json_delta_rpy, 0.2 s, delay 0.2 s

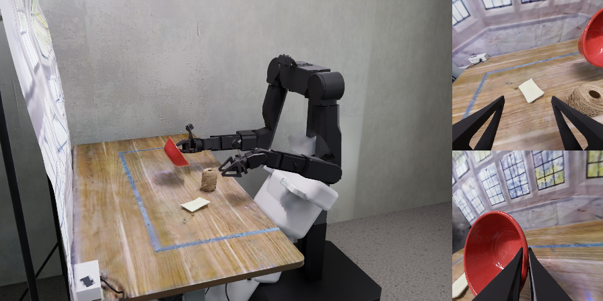R 576 -152 157, 96 27 10, 29 -92 -27, 9. L 457 180 149, 94 -12 -31, -18 -97 -15, 78. Camera 996 1682 824, -33 -88 -34, -94 35 0

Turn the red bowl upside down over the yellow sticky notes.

{"right": {"position": {"x": -6.6, "y": 18.4, "z": 9.9}, "rotation": {"roll": -0.7, "pitch": -6.1, "yaw": 0.4}, "grip": 0.00}, "left": {"position": {"x": 7.3, "y": -18.5, "z": 19.0}, "rotation": {"roll": 3.3, "pitch": -1.4, "yaw": -4.1}, "grip": 0.61}}
